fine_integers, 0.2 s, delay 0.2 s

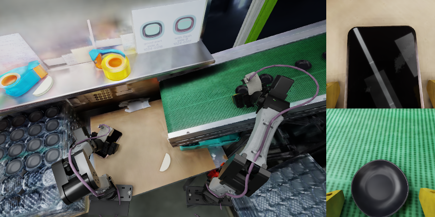R 389 -372 296, 77 11 -63, 33 -91 24, 81. L 255 289 16, 54 -26 -80, -43 -90 0, 94. Camera -90 -33 927, 52 3 -85, 3 -100 -2
38856,-37191,29585,26964,6361,13102,8057,25512,28903,1576,27872,-6306,9205,9440

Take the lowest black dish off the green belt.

38856,-37191,29585,26964,6361,13102,8016,25471,28960,1200,27937,-6073,9007,9440
